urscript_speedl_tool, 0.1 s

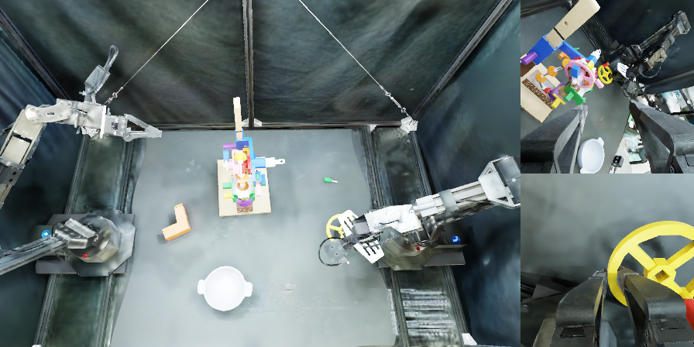R 295 982 231, 3 100 1, -51 1 86, 9. L -225 623 393, 90 41 12, 41 -74 -54, 42. Camera 1043, 1 90 43, 100 -2 0

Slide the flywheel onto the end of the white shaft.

speedl(in_tool([0.005, 0.001, -0.001, 0.00, 0.00, 0.00]), a=5) # right
rq_move(255) # right
speedl(in_tool([0.000, 0.000, 0.000, 0.00, 0.00, 0.00]), a=5) # left
rq_move(74) # left
